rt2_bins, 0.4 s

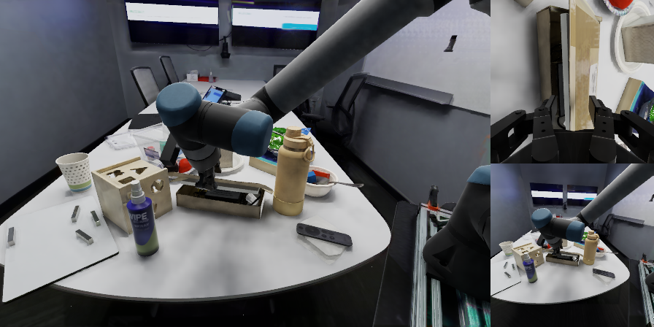R 573 143 130, 23 -54 -81, 32 -74 59, 40. Camera 187 565 446, 51 -75 -43, -82 -57 3

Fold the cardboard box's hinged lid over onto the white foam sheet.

0 116 144 178 128 128 128 135
